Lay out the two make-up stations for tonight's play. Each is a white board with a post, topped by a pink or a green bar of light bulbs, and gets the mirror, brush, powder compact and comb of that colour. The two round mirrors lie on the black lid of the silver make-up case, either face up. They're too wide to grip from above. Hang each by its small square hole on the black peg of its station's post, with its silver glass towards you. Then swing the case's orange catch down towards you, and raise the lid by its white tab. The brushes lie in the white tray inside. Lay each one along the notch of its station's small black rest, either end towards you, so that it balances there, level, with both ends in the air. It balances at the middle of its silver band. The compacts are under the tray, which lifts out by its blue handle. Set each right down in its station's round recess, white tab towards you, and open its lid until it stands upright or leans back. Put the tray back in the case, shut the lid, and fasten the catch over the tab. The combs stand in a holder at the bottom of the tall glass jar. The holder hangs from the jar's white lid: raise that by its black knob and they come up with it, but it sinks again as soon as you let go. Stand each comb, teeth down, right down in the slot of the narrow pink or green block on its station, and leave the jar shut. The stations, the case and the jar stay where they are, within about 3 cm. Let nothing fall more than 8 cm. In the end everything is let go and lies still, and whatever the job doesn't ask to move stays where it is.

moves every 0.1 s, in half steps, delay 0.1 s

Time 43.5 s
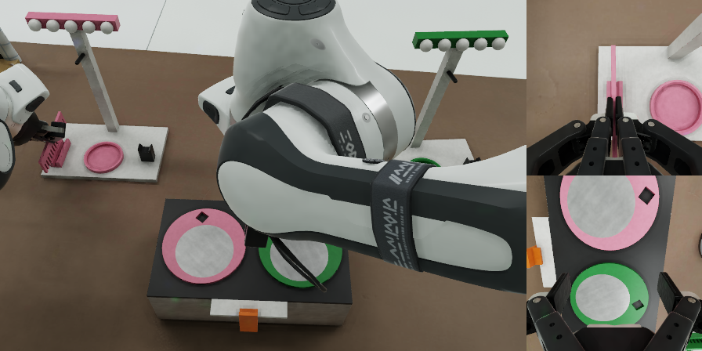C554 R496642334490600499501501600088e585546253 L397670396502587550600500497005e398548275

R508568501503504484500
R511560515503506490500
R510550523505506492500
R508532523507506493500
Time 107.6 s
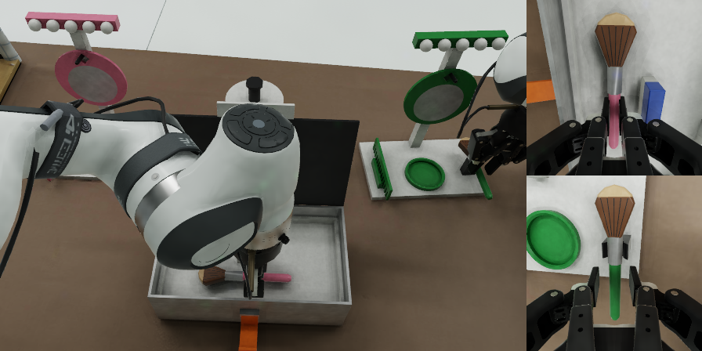C554 R604671381482598500598518505034e598554276 L497667324499600501501499600012e412546261

R504458482 L495400490
R483466465495500494540 L497430488
R461470447493502493540 L497452486494504497490
R440466429493502493540 L499466486494504497490
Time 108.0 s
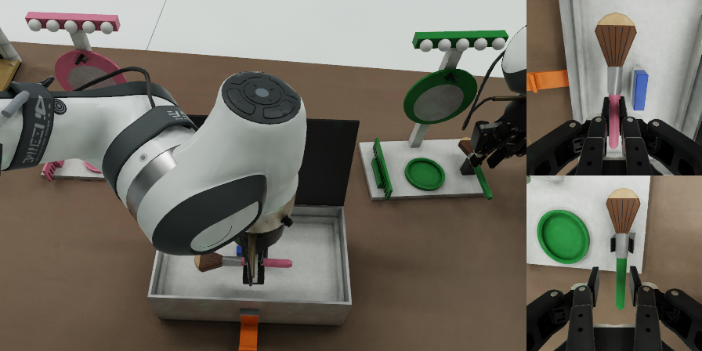C554 R603667381481598501598519506041e598552273 L497657325498600503501497600012e410545254

R444466433495502492531 L501472486492504497490
R441462427497504492518 L473468490492514497490
R443462425499504490505 L445466495492524497490
R439464421499504490500 L422464501494532497490
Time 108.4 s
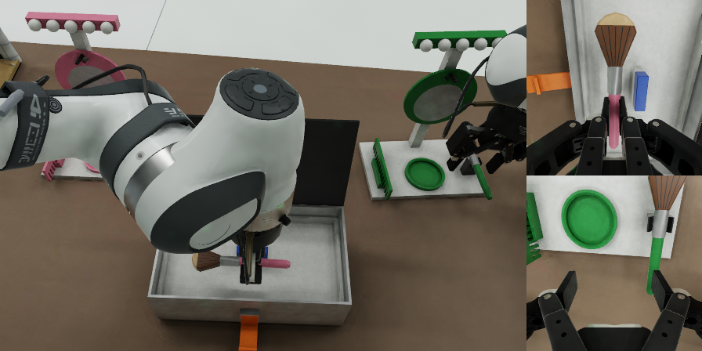C554 R593664374482598499598518506078e598550267 L495656325498600502504498600012e410545253

R452468434499504490500 L429468496498526496490
R450468434501504492500 L425470491500528496490
R450468432501506490500 L423472487500530496490
R441468427501506490500 L414472485498534496490
